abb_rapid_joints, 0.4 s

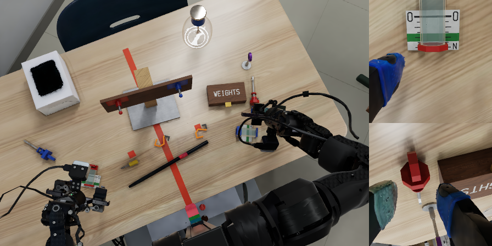R joints -1 62 -37 83 -86 19 17, 255 -297 56, 46 3 -89, 38 89 23, 27. L joints 6 -47 15 88 -37 -24 45, 240 239 63, 31 -23 -92, -56 -83 2, 69. Camera 76 21 1105, 21 -9 -97, -39 -92 0
T_ROB_R: MoveAbsJ [-1.1,62.0,-37.4,83.4,-85.8,19.0,16.6], vmax, fine, tool0;
T_ROB_R: g_MoveTo 26.5;
T_ROB_L: MoveAbsJ [6.0,-46.7,14.7,87.5,-36.8,-24.3,45.2], vmax, fine, tool0;
T_ROB_L: g_MoveTo 68.6;

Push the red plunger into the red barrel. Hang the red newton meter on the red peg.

T_ROB_R: MoveAbsJ [1.8,63.5,-42.0,83.2,-83.0,19.5,14.7], vmax, fine, tool0;
T_ROB_R: g_MoveTo 26.0;
T_ROB_L: MoveAbsJ [-2.4,-43.8,18.7,83.4,-36.7,-22.4,55.9], vmax, fine, tool0;
T_ROB_L: g_MoveTo 68.4;
